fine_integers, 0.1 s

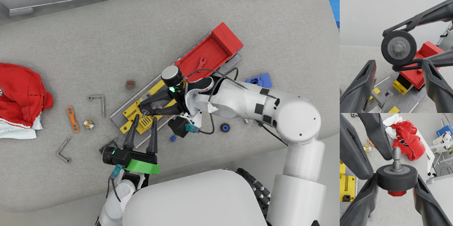R 293 30 225, 2 91 -41, 65 30 70, 29. L 266 45 223, 91 -41 0, -38 -86 34, 41. Camera 204 9 1023, 9 -3 -100, -22 -97 1
29294,3030,22493,-8350,-22129,-14483,2903,26608,4491,22251,19066,-672,17761,4065

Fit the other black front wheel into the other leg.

29288,3020,22479,-8343,-22141,-14486,0,26509,4589,22186,19091,-644,17812,4116
